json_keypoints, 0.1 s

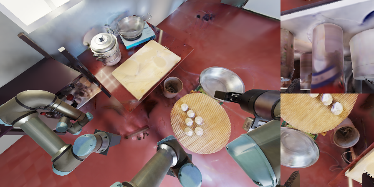R 374 -365 606, 50 -2 -87, 0 100 -2, 87. L 252 765 131, 71 53 -47, -60 80 0, 87. Camera 158 -78 1029, 34 17 -93, 22 -97 -10
{"right": {"points": [313.7, -362.3, 709.7, 373.7, -418.2, 607.0, 373.8, -310.9, 604.7]}, "left": {"points": [167.1, 701.1, 186.6, 219.6, 807.7, 130.5, 284.1, 722.2, 130.7]}}

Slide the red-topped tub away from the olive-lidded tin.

{"left": {"points": [177.4, 705.4, 181.4, 229.8, 811.8, 124.8, 294.3, 726.3, 125.2]}}
